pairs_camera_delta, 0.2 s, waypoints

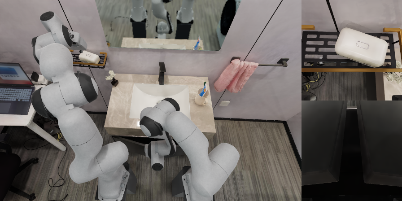R 57 344 1343, 5 -26 96, -100 -5 4, 75. L -481 -310 1070, 2 31 95, 100 5 -3, 78. Camera 1136, -1 -52 -85

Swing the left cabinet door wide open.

R: position x=-2 y=+1 z=+20 rotation rx=-6.6 ry=-0.2 rz=+0.3 grip=-1 | L: position x=+0 y=+0 z=+0 rotation rx=+0.0 ry=-0.1 rz=+0.0 grip=+1
